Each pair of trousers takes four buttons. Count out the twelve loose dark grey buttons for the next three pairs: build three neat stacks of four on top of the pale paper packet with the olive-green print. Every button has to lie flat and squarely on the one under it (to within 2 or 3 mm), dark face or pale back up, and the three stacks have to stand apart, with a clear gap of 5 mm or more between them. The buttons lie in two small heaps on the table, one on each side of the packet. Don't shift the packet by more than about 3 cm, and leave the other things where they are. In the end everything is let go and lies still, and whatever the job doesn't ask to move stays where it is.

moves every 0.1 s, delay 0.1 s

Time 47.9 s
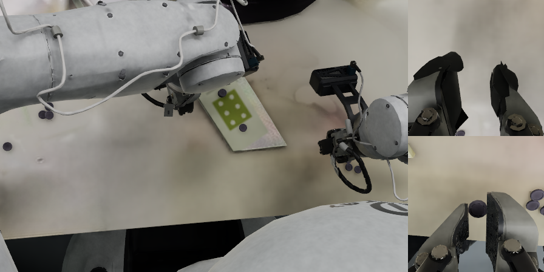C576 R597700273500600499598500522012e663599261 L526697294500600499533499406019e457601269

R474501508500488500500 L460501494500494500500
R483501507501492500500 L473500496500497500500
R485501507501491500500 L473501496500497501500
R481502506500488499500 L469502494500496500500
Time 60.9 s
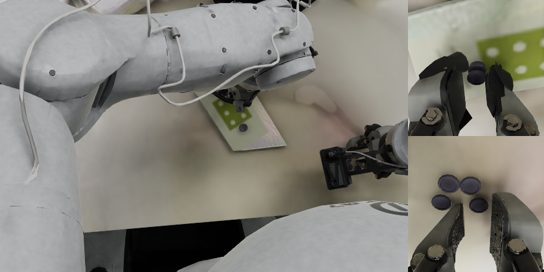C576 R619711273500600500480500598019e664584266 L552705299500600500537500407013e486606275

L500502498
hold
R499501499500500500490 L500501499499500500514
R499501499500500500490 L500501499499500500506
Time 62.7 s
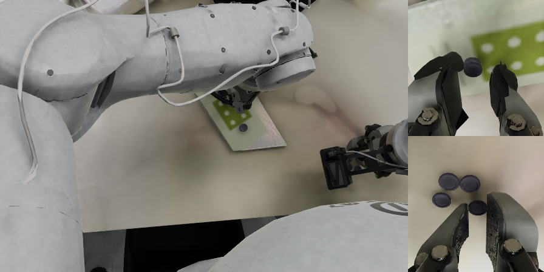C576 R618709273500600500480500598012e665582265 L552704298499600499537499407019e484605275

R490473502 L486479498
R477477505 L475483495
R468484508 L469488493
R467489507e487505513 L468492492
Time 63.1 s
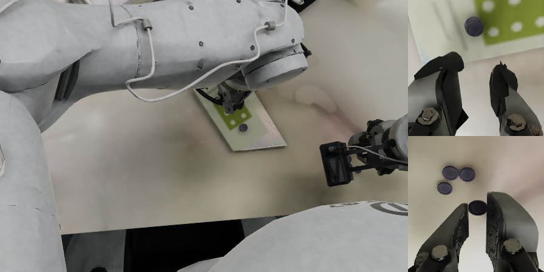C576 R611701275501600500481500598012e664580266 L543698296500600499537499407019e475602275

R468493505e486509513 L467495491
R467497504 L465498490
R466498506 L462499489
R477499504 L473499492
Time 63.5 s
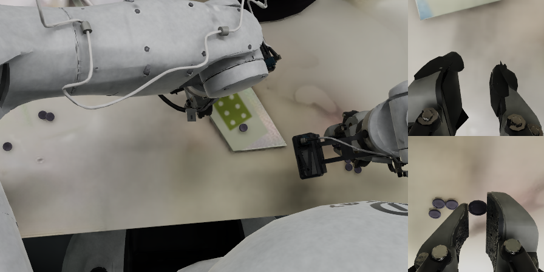C576 R599699277500600500481500598012e657583272 L530696292500600499537499407019e462599272

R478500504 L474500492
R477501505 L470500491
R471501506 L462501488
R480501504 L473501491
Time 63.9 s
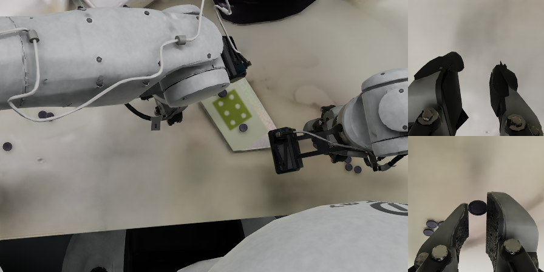C576 R590699279500600500480500598012e650586277 L519696289500600499537499407019e452596268

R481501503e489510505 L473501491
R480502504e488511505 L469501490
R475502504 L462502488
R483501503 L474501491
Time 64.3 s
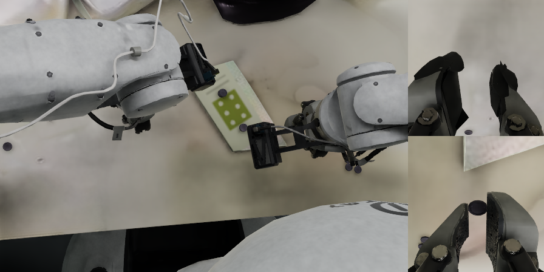C576 R582700280500600500480500598012e644589280 L507696285500600499537500407019e443594262

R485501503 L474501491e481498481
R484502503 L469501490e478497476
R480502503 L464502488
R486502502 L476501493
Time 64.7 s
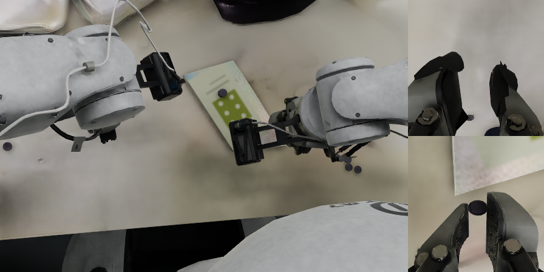C576 R575701282500600500480500598012e639591282 L495697282500600500537500407019e435591254

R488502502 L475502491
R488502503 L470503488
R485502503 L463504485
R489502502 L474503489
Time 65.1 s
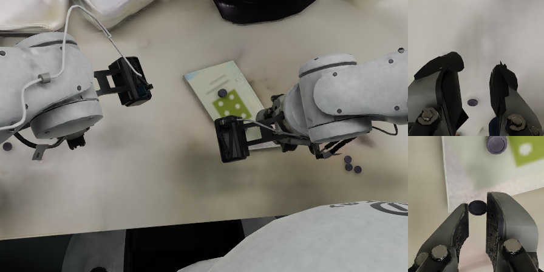C576 R570702283500600500480500598012e634593283 L483697279500600500537500407019e429588247

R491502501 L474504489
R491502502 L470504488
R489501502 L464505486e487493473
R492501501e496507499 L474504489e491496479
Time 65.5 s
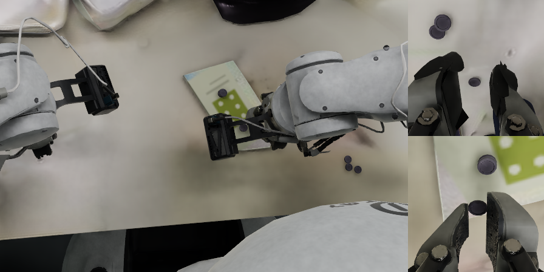C576 R567703284500600500480500598012e631594284 L472699275500600499536499407019e425584239

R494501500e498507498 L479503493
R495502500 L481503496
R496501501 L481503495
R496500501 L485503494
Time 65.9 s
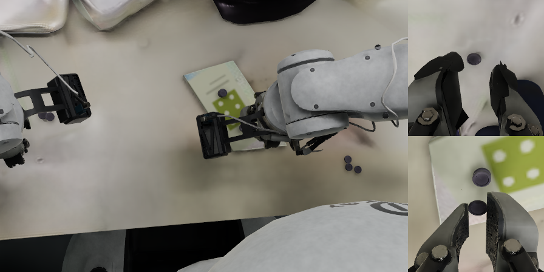C576 R565703284500600500480500598012e629596284 L464700273500600500537500407019e423583233

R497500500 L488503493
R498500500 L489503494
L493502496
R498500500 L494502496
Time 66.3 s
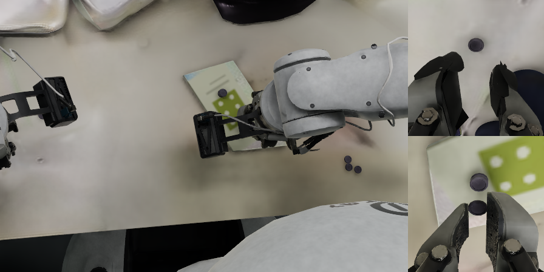C576 R564703284500600500480500598012e629597284 L461700272500600500537500407019e422582231

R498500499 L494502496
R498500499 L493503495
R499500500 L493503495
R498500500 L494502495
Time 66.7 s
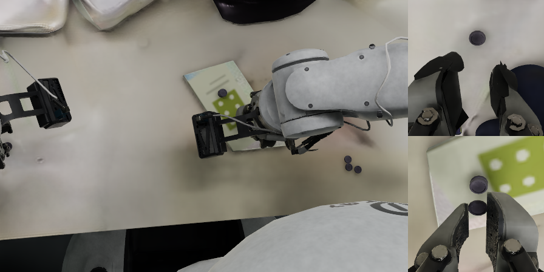C576 R563703284500600500480500598012e628597284 L459701271500600500537500407019e421581230

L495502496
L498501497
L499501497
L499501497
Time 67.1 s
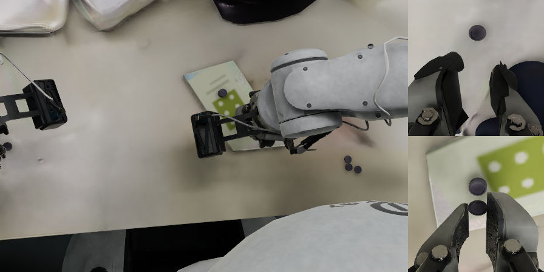C576 R563704284500600500480500598012e628597284 L458701271500600500537500407019e421581230

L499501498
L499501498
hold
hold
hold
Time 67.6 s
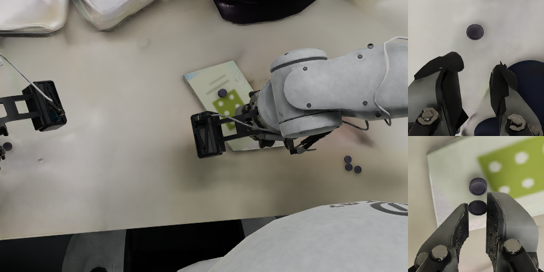C576 R563703284500600500480500598012e628597284 L457701270500600499537499407019e422581230

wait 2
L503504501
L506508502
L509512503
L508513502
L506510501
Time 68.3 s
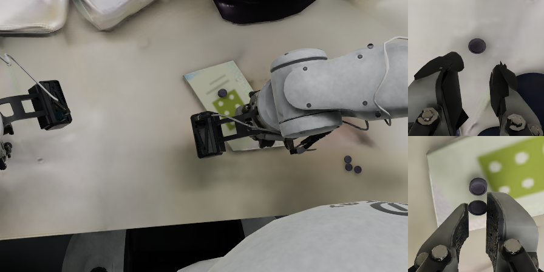C576 R563703284500600500480500598012e628597284 L460705272500600500537500407019e423583233

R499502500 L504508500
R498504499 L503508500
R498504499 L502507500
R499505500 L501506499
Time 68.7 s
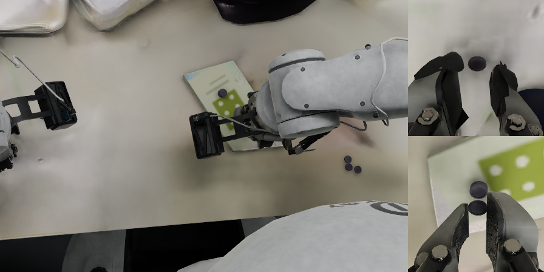C576 R562704284500600500480500598012e627598284 L461708272500600499537499407019e424586235

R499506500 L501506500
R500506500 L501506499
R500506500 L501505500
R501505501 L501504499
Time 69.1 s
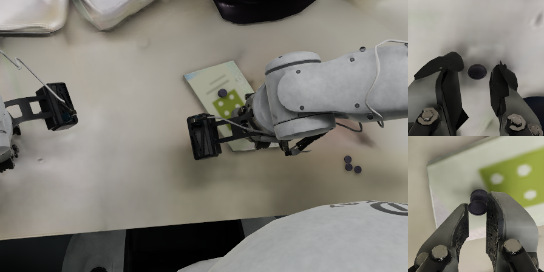C576 R562706284500600500480500598012e626599283 L461710272500600499537499407019e424587236

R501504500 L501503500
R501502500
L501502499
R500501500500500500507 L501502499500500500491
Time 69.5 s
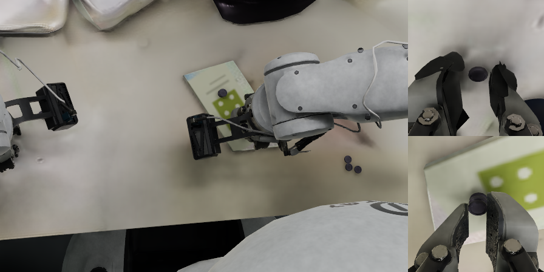C576 R562707284500600500480500598012e626599283 L461710272500600500537500407018e424587236

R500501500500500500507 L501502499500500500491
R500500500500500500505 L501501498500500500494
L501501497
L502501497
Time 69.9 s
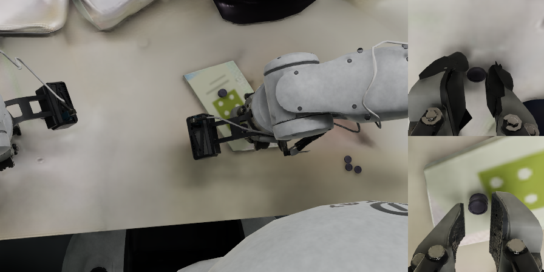C576 R562707284500600500480500598018e626599283 L461710273499600500537500407013e424587236

L502501497
L501501497499500500506
L501501497
L501501497
L501501498
L501501498
L501501498
L501501498
L501501498
R500498500 L501499498
R501495500 L501496498
R501492500 L501492498
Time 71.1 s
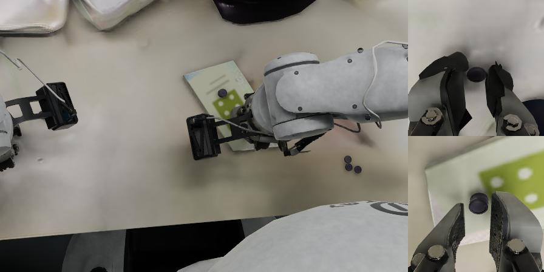C576 R562706283500600500480500598018e626598283 L461710272500600499537500407013e424586236

R500489501 L500489500
R507483499500503500500 L505481503
R515477497500505500500 L510475506
R525482494501507501500 L523477512
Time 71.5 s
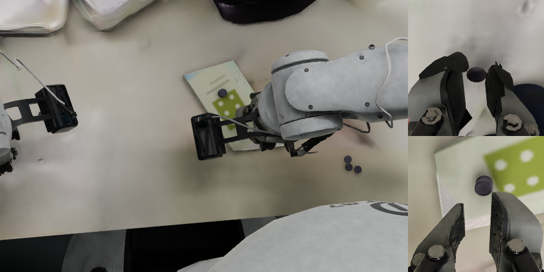C576 R565700282501600499483501599018e631595283 L462704271499600498537498407013e424585235

R531489492501508501500 L531482516
R533495490500507500500 L534486516
R531497491500507500500e533500485 L534489516
R531499491500507500500e533502482 L536492516
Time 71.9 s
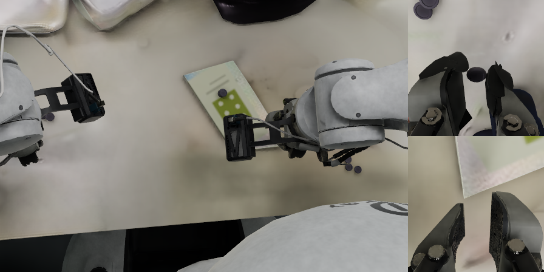C576 R577697279500600501493499600018e643592279 L473699274499600498537499407013e425586239

R533500489499507500500 L539493516e512517517
R522500492499505500500 L528495513e509514510
R521501493500505500500 L528497510
R523501493500506500500 L531498512
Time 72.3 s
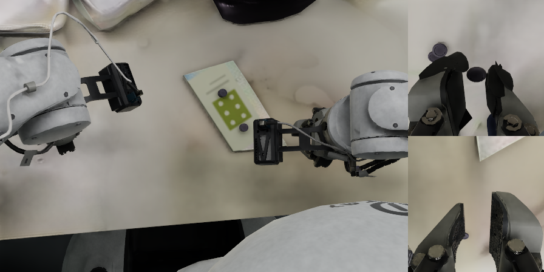C576 R587697276500600500500500600018e653592273 L485698278499600498537499407013e430591246

R529503491500507500500 L539497515
R519502495500505500500 L527497512
R519502494500505500500 L526497513
R520501494500506500500 L530498515
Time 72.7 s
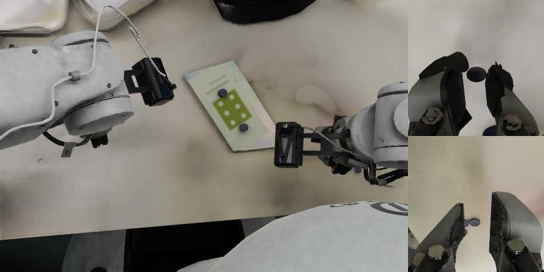C576 R596698273500600500508500600018e661591267 L496698281499600498537499407013e436596253

R525503492500508499500 L539497516
R516502496500505500500e515502483 L526497512e516512511
R515502495500505500500e514502483 L526498512e517512510
R516503494500506500500 L531500513
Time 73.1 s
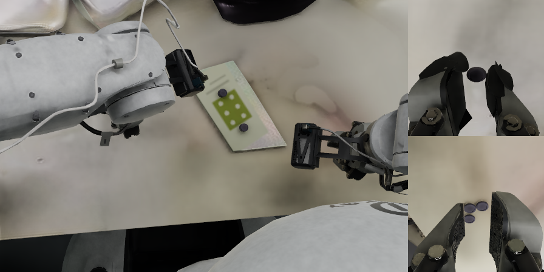C576 R603698271500600500516500599018e666590261 L508698285499600499537499407013e444601259

R519503493500507500500 L540499514
R514503495499505500500 L527499511
R512503495499505500500 L526499511
R513503496500506500500 L530500513
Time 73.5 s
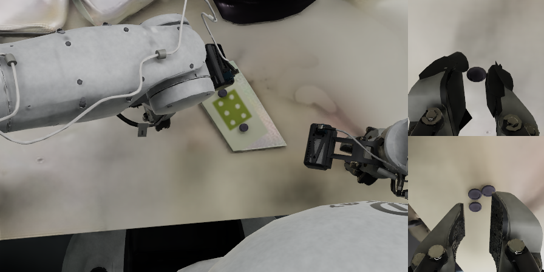C576 R609699269500600500523500597018e670589256 L519699289499600499537499407013e453605264

R517504495500508500500 L539499514
R511503495500505500500 L527499511
R509503496500505500500 L526499511
R509503496500506500500 L530501513e528500513
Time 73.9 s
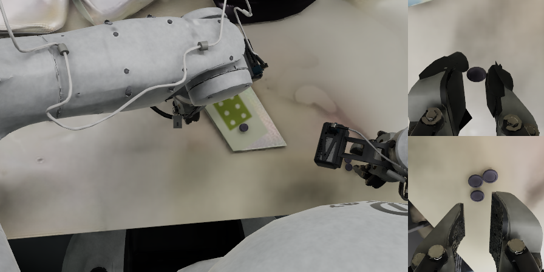C576 R613700268500600500531500595018e673589252 L531700292499600499536499407013e464607268

R511503496499507500500 L535500513e532499514
R508503496499505500500 L525500511
R507503498500505500500 L518502508
R507503498500506499500 L516502507
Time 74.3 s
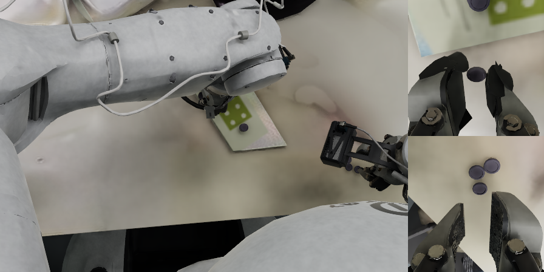C576 R616701267499600500538500593018e675589249 L542701296499600499537500407013e473608272

R506502498500505499500 L515501505
R505502499500504500500 L513501504
R504502499500503500500 L510500503
R504502499500503500500 L508500503e508494506
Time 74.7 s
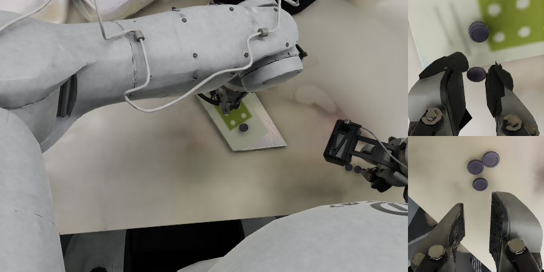C576 R618702266500600500543500590018e675588248 L547701297499600500537500407013e479608273

R503501500 L506499502e506492506
R503501500500503499500 L504499505
R503501500500503499500 L505500503
R503501500500503500500 L507500503
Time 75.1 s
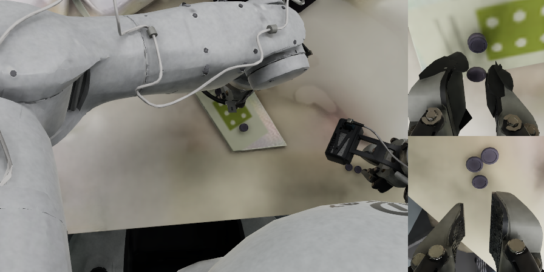C576 R619702266500600500545500589018e676588247 L549702298499600499537500407013e481607274

R503501500500503500500 L506501502
R503501500 L503500501
R502501501
R501501501
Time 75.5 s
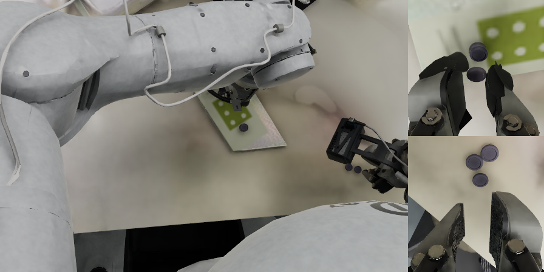C576 R619702266500600500548500588018e676589247 L550702298499600499537500407013e483607274

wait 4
R500504500
R500508500
R500512500
R500514499
R500510498
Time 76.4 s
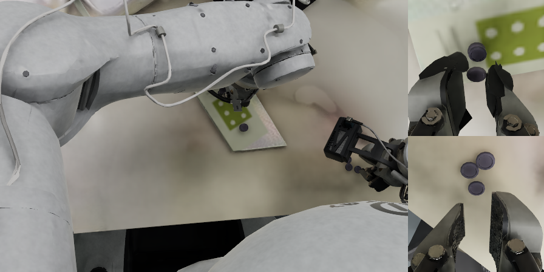C576 R619706266500600500548500588018e675590249 L550702298500600499537500407013e483607274

R501508498 L502502500
R500507499 L502503500e504496503
R500507498 L503504499e504495503
R500506498 L501504502
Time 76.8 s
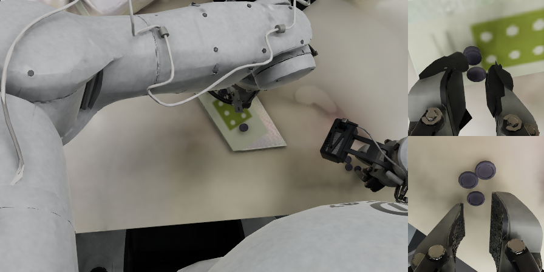C576 R619709266500600500548500588018e674592250 L551703298500600499537499407013e484607275

R501506498 L501505501
R500506499 L500506501
R500505499 L500506500
R500503499 L500505500
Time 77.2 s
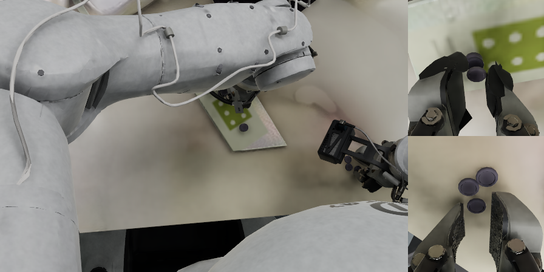C576 R619711266500600500548500588018e673592251 L552704298500600499537499407013e485607275

R500502499 L500504500
L500503500
hold
R500501499500500500491 L500501500501500500514
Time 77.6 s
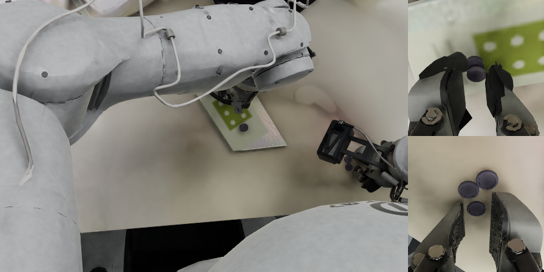C576 R619711266500600500548500588018e673593251 L552705298500600499537499407013e485607275

R500501499500500500491 L500501500501500500506
R501501499500500500494
hold
hold
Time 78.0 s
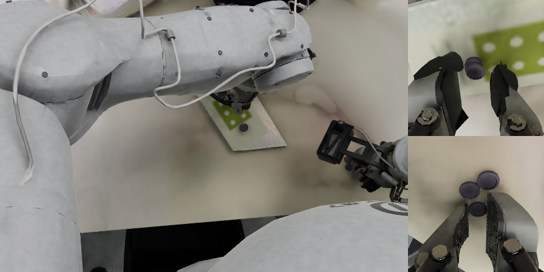C576 R619711266500600500548500588012e673593251 L552705298500600500537500407019e485607275

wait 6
R501498499 L500497500
R501496499 L500495500
R500492499 L499491501
R499489500 L499488502
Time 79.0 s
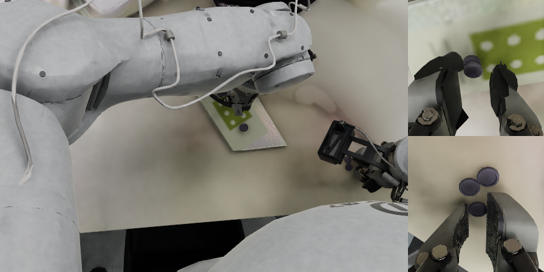C576 R619710266500600500548500588012e673592250 L551704298499600500537500407019e484606275

R494478502 L493482501500502500500
R488469504500498500500 L488477500500504499500
R475474509 L478481500500505499500
R467484512501498501500 L472487499500505499500
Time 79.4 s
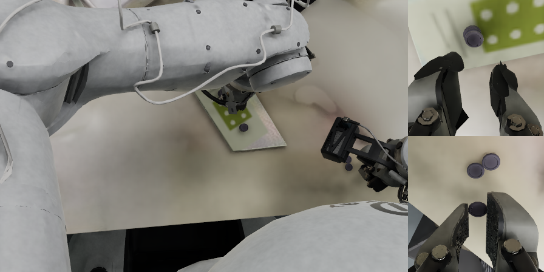C576 R615701267501600499548500588012e673590251 L546698297500600499532500405019e478603276

R462488513501497501500 L468491498500505500500
R475492508 L480495498500504500500
R476496508500497501500e488510513 L478497498500504500500
R472499509e482514517 L471497496501505500500e475488496
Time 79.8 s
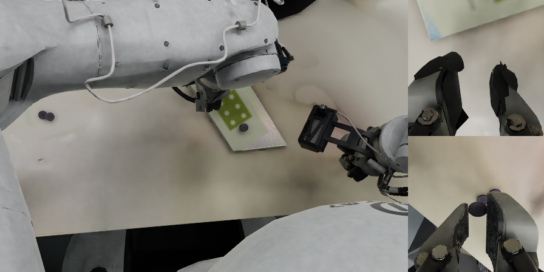C576 R604698270501600500545500589012e667592259 L537696295500600499526499404019e467599274

R463499511500498501500 L461498496501505501500
R474499507 L473498497500505500500
R477500507500498500500 L473499497500504500500
R475502508 L469499496500505500500
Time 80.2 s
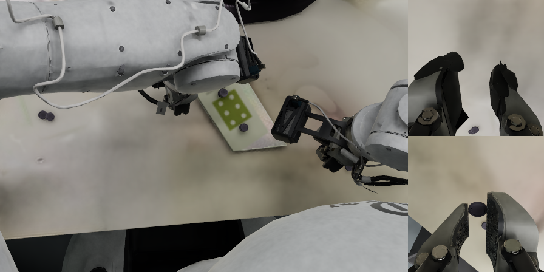C576 R593698274500600499543500590012e660597266 L524695294500600500520500402019e457595272

R469502510501498500500 L462500495500505501500
R478501506 L473500497500504500500
R481501505500498500500 L473500497500504500500e480497486
R480502506499498500500 L469501496500505500500e477497482
